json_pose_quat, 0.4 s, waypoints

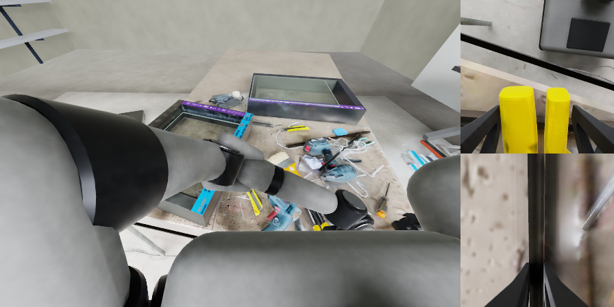R 226 -481 19, -1 26 -97, 100 3 0, 11. L 197 -258 33, -14 -2 -99, -12 99 -1, 60. Base. Camera 63 61 588, 70 -1 -71, -1 -100 0
{"right": {"position": [0.226, -0.481, 0.019], "rotation": [0.093, -0.692, -0.710, -0.090], "gripper": 0.011}, "left": {"position": [0.197, -0.258, 0.033], "rotation": [0.071, 0.059, -0.996, 0.007], "gripper": 0.060}, "base": [0.000, 0.000, 0.000]}

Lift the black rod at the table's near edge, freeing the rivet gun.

{"right": {"position": [0.227, -0.482, 0.019], "rotation": [0.088, -0.694, -0.709, -0.095], "gripper": 0.000}, "left": {"position": [0.196, -0.259, 0.042], "rotation": [0.088, 0.060, -0.994, 0.009], "gripper": 0.019}}
